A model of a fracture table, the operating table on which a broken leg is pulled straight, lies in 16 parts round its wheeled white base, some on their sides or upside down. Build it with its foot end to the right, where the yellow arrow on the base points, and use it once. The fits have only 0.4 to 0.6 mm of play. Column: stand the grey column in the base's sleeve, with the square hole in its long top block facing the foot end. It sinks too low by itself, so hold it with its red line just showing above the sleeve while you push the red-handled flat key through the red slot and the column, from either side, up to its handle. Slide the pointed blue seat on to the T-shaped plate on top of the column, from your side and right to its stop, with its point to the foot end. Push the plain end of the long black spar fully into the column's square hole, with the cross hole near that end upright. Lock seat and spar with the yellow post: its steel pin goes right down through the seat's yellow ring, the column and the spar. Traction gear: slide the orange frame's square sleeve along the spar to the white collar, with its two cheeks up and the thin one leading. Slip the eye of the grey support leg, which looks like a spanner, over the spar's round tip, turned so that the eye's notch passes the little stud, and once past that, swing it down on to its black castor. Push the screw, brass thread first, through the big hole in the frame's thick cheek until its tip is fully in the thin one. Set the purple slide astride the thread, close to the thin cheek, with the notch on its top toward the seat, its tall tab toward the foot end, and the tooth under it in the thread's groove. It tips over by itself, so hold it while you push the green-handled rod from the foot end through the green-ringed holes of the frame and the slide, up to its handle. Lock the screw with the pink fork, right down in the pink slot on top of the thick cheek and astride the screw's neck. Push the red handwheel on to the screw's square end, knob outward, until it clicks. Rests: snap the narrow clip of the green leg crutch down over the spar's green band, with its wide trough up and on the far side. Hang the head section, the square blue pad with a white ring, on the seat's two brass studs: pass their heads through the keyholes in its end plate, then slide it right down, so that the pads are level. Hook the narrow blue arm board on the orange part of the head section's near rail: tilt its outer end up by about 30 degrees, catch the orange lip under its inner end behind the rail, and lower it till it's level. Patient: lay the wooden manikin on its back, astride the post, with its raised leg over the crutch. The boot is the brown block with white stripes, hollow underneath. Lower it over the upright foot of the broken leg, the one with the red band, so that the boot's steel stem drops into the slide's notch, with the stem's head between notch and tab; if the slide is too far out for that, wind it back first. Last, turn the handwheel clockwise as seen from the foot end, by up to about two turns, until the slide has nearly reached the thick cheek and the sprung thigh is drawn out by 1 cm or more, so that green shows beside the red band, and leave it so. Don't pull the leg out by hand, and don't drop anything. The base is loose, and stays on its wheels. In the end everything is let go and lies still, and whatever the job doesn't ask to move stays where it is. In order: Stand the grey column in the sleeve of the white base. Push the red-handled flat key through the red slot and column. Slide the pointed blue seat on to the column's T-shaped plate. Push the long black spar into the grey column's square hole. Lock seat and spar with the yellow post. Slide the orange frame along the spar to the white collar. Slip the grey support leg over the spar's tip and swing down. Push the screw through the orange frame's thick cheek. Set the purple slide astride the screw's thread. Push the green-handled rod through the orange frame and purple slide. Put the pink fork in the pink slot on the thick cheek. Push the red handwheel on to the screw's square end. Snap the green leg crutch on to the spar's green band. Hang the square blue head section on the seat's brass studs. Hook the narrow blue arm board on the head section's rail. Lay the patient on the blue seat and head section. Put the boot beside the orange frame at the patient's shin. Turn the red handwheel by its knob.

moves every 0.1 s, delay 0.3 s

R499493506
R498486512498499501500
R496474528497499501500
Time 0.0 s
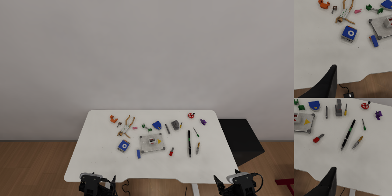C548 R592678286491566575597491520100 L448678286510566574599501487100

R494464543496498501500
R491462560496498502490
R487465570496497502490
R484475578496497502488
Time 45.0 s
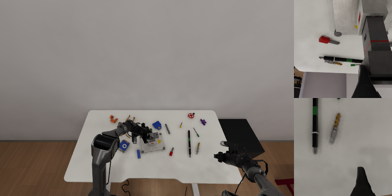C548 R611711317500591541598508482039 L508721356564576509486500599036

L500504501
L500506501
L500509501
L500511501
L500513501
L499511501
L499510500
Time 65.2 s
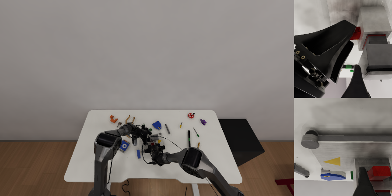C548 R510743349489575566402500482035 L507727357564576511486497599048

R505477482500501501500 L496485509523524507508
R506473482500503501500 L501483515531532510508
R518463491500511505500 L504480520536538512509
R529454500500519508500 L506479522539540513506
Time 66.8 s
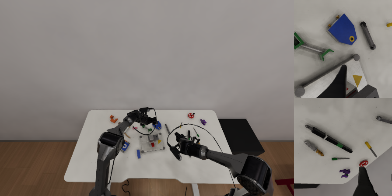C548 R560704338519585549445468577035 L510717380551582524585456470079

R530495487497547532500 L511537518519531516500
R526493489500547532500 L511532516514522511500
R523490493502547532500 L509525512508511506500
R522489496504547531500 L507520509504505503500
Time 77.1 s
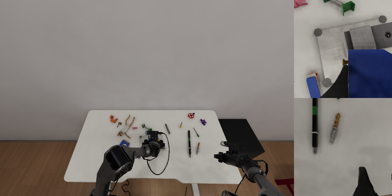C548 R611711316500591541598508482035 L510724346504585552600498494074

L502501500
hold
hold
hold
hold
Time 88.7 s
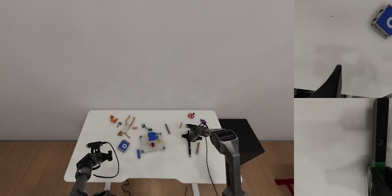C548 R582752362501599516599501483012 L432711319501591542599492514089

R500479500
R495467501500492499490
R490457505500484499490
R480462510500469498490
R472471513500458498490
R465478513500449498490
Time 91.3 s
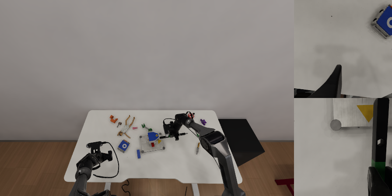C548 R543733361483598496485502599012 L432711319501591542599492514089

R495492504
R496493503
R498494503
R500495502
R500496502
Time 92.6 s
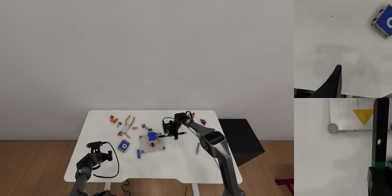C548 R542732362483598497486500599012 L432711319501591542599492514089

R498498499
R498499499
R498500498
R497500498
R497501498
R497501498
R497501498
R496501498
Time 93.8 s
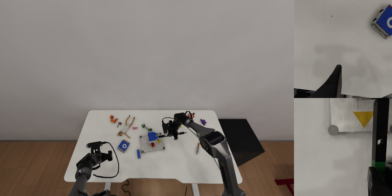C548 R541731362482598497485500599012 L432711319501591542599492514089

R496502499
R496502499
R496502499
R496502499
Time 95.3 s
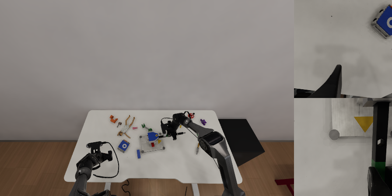C548 R539731361482598497485500599012 L432711319501591542599492514089

R486499498
R485499497
R484499497
R485499498
R485499498
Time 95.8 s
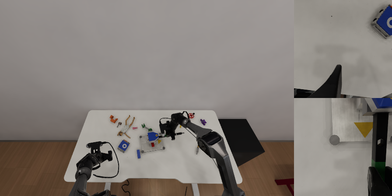C548 R536731361482598496485501599012 L432711319501591542599492514089

R486499498
R488499498
R489500498
R492499499
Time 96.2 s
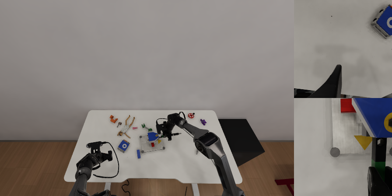C548 R530731360482598496485501599012 L432711319501591542599492514089

R495499500
R499500500
R499500500
R500500500
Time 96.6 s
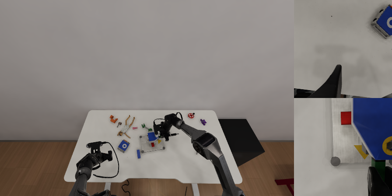C548 R526731359482598496485501599012 L432711319501591542599492514089

hold
R500500500501499500490
R501500500
R501500500501499499516
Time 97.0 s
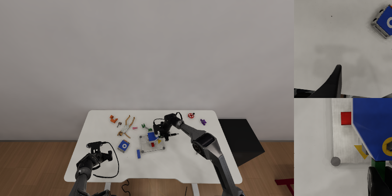C548 R526731359482598496485502599012 L432711319501591542599492514089

R501500499501499499516
R501499499500500500513
R502499501
R504500501
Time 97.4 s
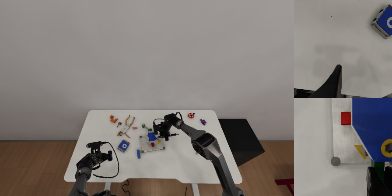C548 R525731359483598496485502599020 L432711319501591542599492514089

R504500501
R503500501
hold
hold
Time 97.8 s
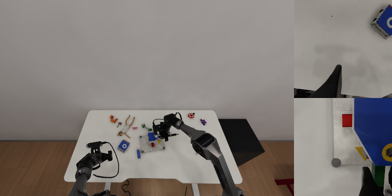C548 R525731359483598496484501599027 L432711319501591542599492514089

R503489501
R505478500
R508465503501503502500
R511458506501506504500
R523466519503519509500
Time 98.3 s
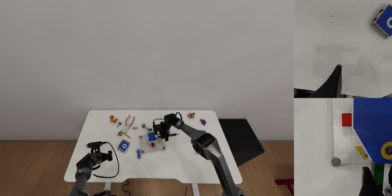C548 R525730359482598497485501599027 L432711319501591542599492514089

R533477530503531515500
R548495541503543518507
R557507550504550519507
R566513547504552517507
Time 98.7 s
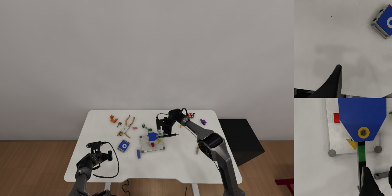C548 R531717363477597502495497600027 L432711319501591542599492514089

R571515543504552515500
R569512534504547512505
R567510527505542510500
R548511520504531507500
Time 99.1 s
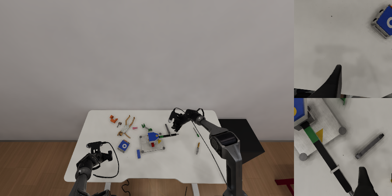C548 R551720376466592522548497588036 L432711319501591542599492514089

R532513517503522505500
R513513513502512503500
R501517509500506502500
R496517505
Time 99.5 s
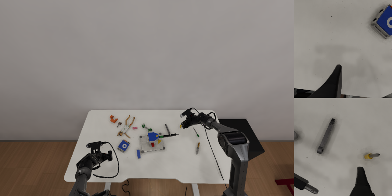C548 R572724384472587540581499559039 L432711319501591542599492514089

R495514504
R496507505
R496504505
R496503504
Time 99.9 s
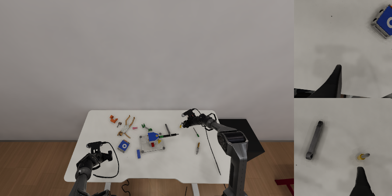C548 R574728387474587543585499553039 L432711319501591542599492514089

R496503503
R496503503
R496503503
R496503502
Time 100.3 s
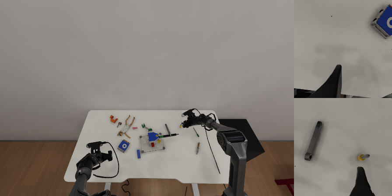C548 R574728387474587543585500552039 L432711319501591542599492514089

R497501501
hold
hold
hold
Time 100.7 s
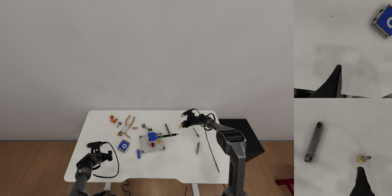C548 R573729388474586543585500552039 L432711319501591542599492514089

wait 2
R498508504
R495516508
R493522511
R492523511
R493518509500499500491
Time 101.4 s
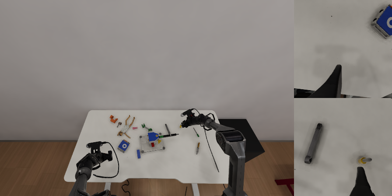C548 R573730389474586543586500552039 L432711319501591542599492514089

R495514507500499500491
R497508505500499500493
R498505503
R499502502501499500490
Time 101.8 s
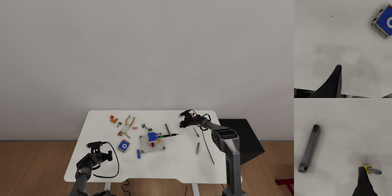C548 R570737392473586543586501552034 L432711319501591542599492514089

R500501501501500499491
R500501500501500499491
R500501500500500499495
R500501499499499500492
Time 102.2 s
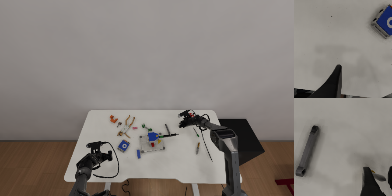C548 R570739393473586543586501552023 L432711319501591542599492514089

R501501498499499500494
R501501498499499500486
R500501498499499500488
R500501498499499500494
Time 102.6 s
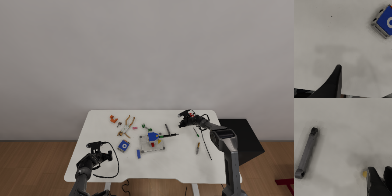C548 R569739393473586544586500551013 L432711319501591542599492514089

R500501499499499500494
R500501499500499500494
hold
hold
hold
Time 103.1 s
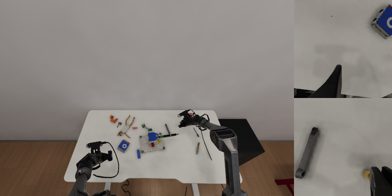C548 R569739393473586543585500552006 L432711319501591542599492514089

hold
R500489499 L499499508502504505500
R501477499 L497498517505509510500
R493460492496506506494 L502492536512519519496
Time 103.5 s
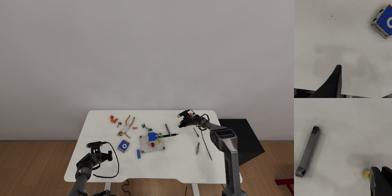C548 R569739393473586543585500553006 L432711319501591542599492514089

R485446487494510512494 L506486552518527526500
R470441473486519523494 L524477563525534527489
R458442461480526532494 L540471567529537524491
R449442452475529537494 L558467559530537518487
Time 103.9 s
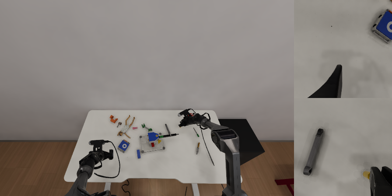C548 R568733391471587541586505551006 L432710325497588547600503501087

R446441449473529538494 L568465550529537513491
R448439449471526538494 L577465536528537508488
R451437450470525537494 L584466526526536503491
R457440453471521534494 L588467513524535499488
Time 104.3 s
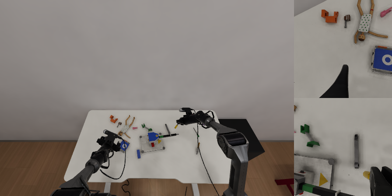C548 R556715380454582533589541521006 L445703344501571571589531467072

R462443456473518531494 L590467503523535497491
R471453464478513525494 L589468491521535494488
R478462471483509520494 L588469482520535493491
R485472480488506514494 L581471474516532492489
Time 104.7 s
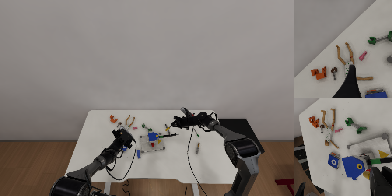C548 R540697364432569525566572480006 L471694352529551581570546446057

R489478485492504510494 L573473469514530491493
R493484490494503506494 L557480477510522492494
R495487492496502505494 L545486485507516493500
R496490495498501503494 L532492496504509496500
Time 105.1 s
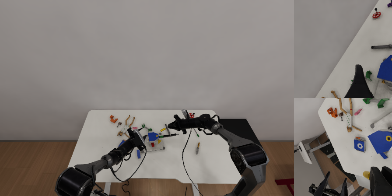C548 R534686356421558521547578460006 L497687346560534573550555433043

R497492496 L523495502503505497500
R498493497 L515496503502503498500
R498493497 L511496503502502498500
R498493497 L508495501502501498500
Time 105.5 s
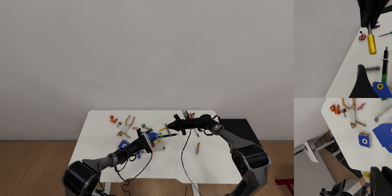C548 R532684355420556520543578455006 L511684343572527564542556429039

R498494497 L506495499502501498500
R498495498 L504495498501501497500
R499497499 L504494498501501497500
L504494498501501497500
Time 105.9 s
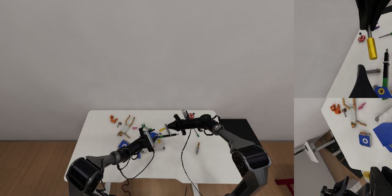C548 R532683354419556520543579455006 L513685344573526563541557429039

L504495498
L503495498
L502497499
hold
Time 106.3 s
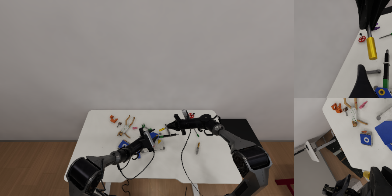C548 R532683354419555520542579455006 L513684344573526563541557429039

hold
hold
hold
L507502505499501500500
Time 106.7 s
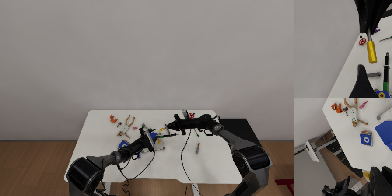C548 R532682354419555520542579455006 L514683344574524563542557429039

L514505510497502499500
L519506514497502499500
L520507515497502500500
L516507511
L512507509
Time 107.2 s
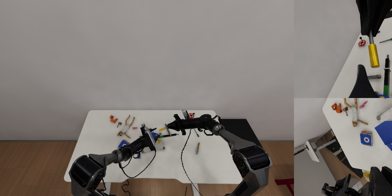C548 R532682354419555520542579455006 L517684346575523562543555428039

L507507505
L505506504
L502505502499500502488
L500504501499500502488
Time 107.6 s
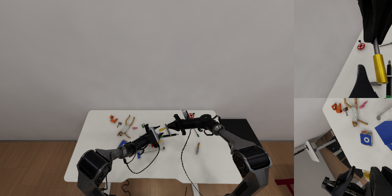C548 R532682354419555520542579455006 L522685350576523561542553427039

L499504501499500502488
L499504501499500502493
L499504501499500502491
L499503501499500502494
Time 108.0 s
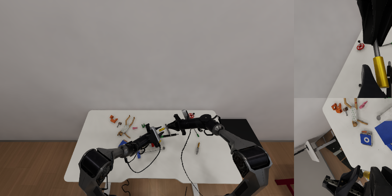C548 R532682354419555520542579455006 L523685350576524560542553426027

L500503500500500501481
L500502500500500501483
L500500500501500500489
L500500500501500500489
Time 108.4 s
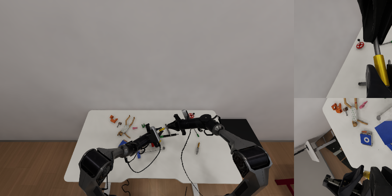C548 R532682354419555520542579455006 L523686351576525560541553426015

L500500500500500500489
hold
R500500499500500500518
R500500499500500500518
R500500499500500500513
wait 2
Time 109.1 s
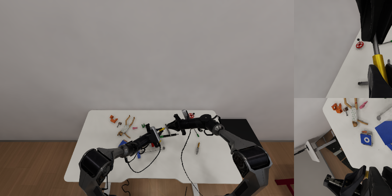C548 R532682354419555520542579455016 L523686350576526560541553426012

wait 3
R509494499
R518489497
R525487495
R529489495500500498500
R537501495503502492500 L504506500502502507490
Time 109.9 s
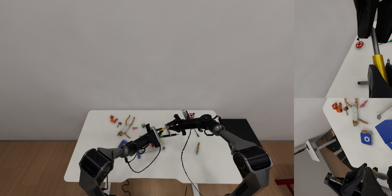C548 R532681353418554520542579456023 L523687350576526560541553426012

R544511495506503488500 L509514500504505514490
R559526494509504480500 L514526501508510528490
R571537494512505474500 L518536500511514540490
R579542489514504470500 L515542501514518549490
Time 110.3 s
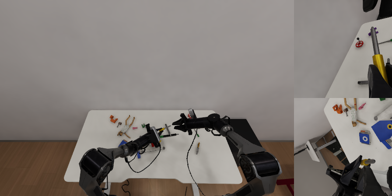C548 R541678351420556522543579457023 L523687351575527560539554426012

R582543485514503468500 L510544501515519553490
R582540478513501466500 L502539504516520554490
R581538473511499465500 L496534505516520555490
R579536467509497464500 L489525508516520555490
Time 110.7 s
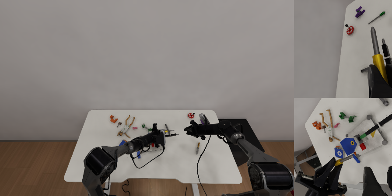C548 R562688346437571531560570462023 L528696352568549554502573431012

R578535463508495464500 L484518510516520555490
R570530461506494466500 L479508511515520556490
R563526460504492468500 L475501512514519557490
R549520467503493473500 L473492511512516554490
